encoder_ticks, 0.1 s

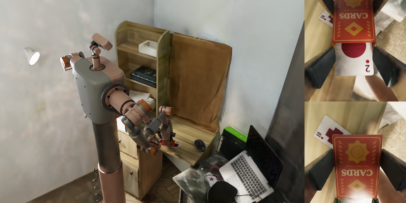R joints 118 -103 -110 -68 -15 96 76, 426 -160 67, 14 -20 -97, -82 -58 0, 63. L joints -92 -105 152 -79 9 60 -9, 381 -95 68, 31 -45 -83, -82 -58 1, 54. Camera -549 -1267 1438, 49 67 -56, 81 -59 0
3393,875,801,1274,1873,3137,2912,63,998,858,3779,1151,2155,2726,1941,54

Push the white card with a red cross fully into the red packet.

3393,875,801,1274,1873,3137,2912,56,998,858,3779,1151,2155,2726,1941,50
